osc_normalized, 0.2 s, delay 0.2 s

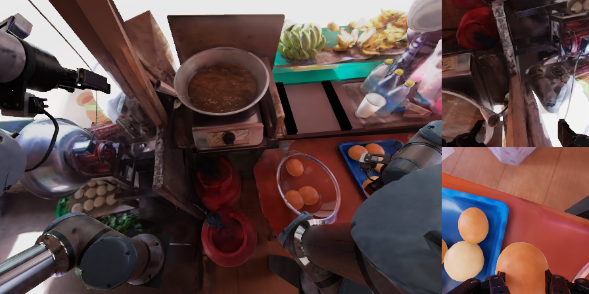R 303 -490 146, -15 -8 -99, -50 87 0, 43. L 374 371 513, 49 1 -87, -1 100 1, 88. Camera 73 2 843, 45 9 -89, 11 -99 -5

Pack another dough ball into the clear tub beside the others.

[-0.100, 0.173, -0.039, 0.000, 0.000, 0.000, 0.01, 0.000, 0.000, 0.000, 0.000, 0.000, 0.000, -1.00]
